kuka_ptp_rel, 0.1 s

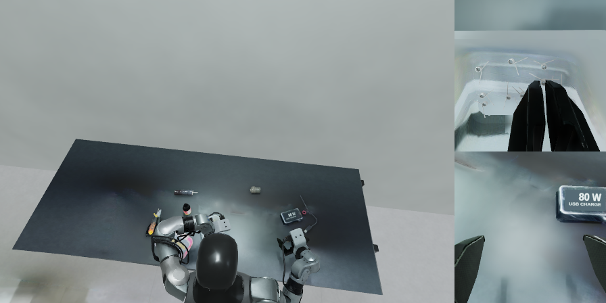R joints -7 -22 -41 -29 -15 51 81, 238 -275 107, 72 32 -62, 40 -92 -2, 82. L joints -87 43 -84 -5 -85 64 7, 244 44 23, 7 -20 -98, -93 -36 1, 4. Camera -98 -9 1217, 57 2 -82, 7 -100 2

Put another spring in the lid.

L: PTP_REL {A1 -2.69, A2 1.16, A3 1.46, A4 -0.95, A5 -3.74, A6 2.44, A7 1.02}
L: GRIP(1.1)
